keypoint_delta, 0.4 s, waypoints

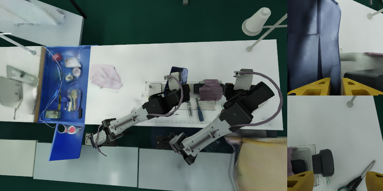R 290 790 142, 28 78 56, 96 -23 -16, 50. L 76 890 166, 48 67 56, 83 -55 -4, 9. Camera 1151, -14 98 14, 99 14 0

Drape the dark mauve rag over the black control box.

R501500501496500500504498499 L506516495489512496502501495
